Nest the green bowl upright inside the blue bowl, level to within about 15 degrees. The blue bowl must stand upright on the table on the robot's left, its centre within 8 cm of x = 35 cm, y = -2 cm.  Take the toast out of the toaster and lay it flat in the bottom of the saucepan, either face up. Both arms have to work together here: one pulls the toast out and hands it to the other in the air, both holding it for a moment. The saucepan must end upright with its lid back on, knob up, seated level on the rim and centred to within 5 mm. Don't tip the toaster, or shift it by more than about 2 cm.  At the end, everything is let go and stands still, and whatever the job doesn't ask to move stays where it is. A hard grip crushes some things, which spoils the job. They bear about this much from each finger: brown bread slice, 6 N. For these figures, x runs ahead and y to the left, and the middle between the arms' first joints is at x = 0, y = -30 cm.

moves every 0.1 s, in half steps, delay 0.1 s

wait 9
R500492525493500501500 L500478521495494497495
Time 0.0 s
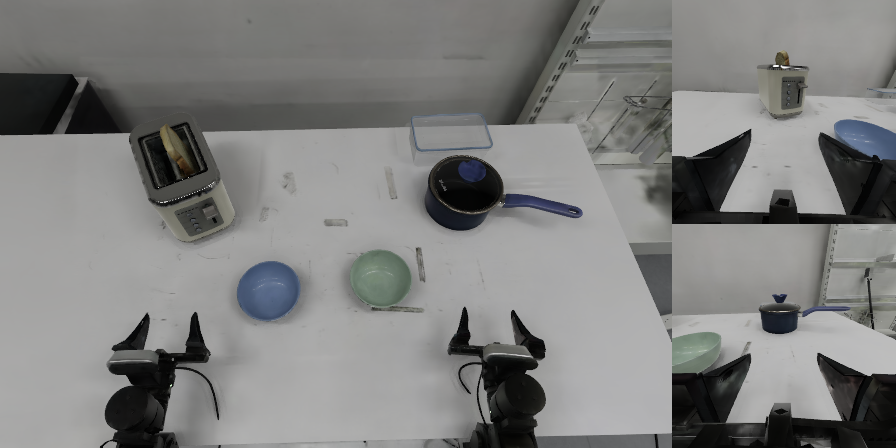C560 R575697316507515599600498493088 L422691312500511599600497500087

R500484550486500501500 L497458542490490492495
R499460564490498501500 L493434553496486491495
R502450567495500502500 L492438560498486492495
R501460564490500501500 L494452565495486493495
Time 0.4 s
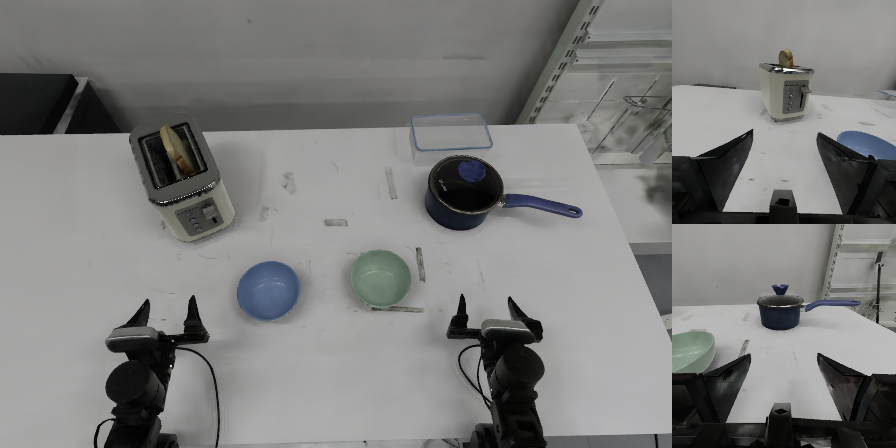C560 R575694327507527596600498494088 L422683322494518598599493508080

R499466564487498502500 L495458568495488493495
R498478540495500502500 L496470544498492495495
R499482538492500502500 L496470544498492495495
R500480550487500502500 L496468557494490494495
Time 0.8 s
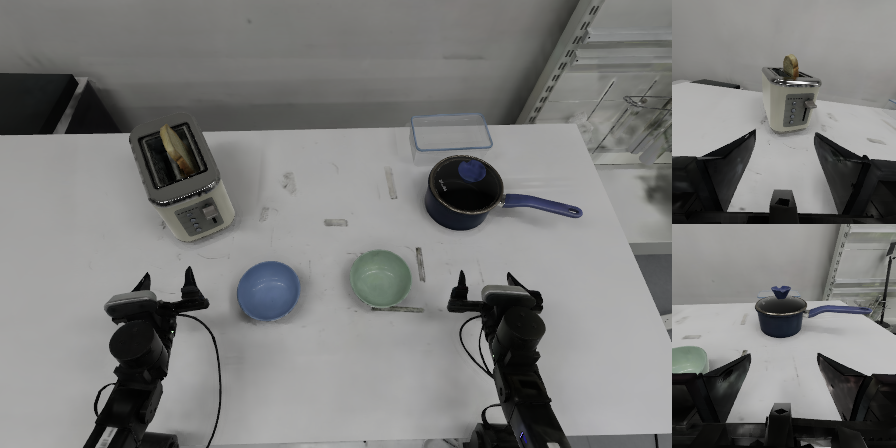C560 R575690336506534594600498494088 L421677332489521597599490513073

R500472562485500503500 L496462569493490492495
R499486538487500502500 L496478544496492495495
R499486538487498502500 L496482541494492494495
R500484550485498503500 L495474554491490495495
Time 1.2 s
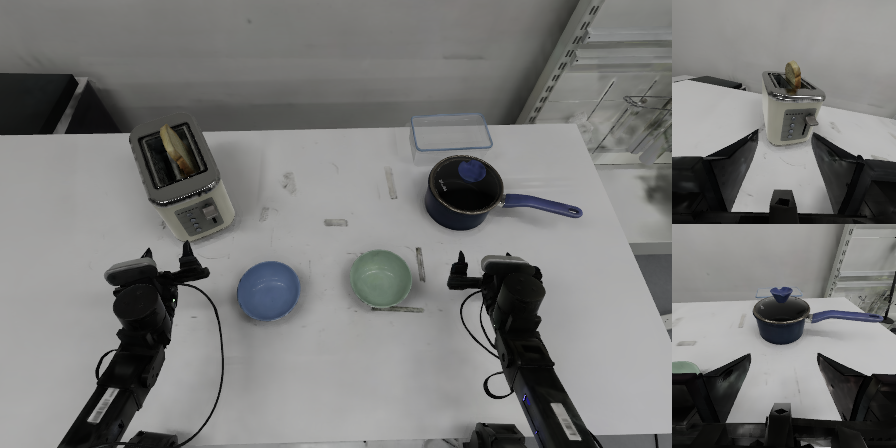C560 R575688343506542591600498495088 L421672341486525596598488518068

R498476561483498502500 L495464566492490493495
R498486537487500502500 L496480541493492496495
R498490537487500502500 L496482541491492495495
R498486549485498503500 L495476554489490494495
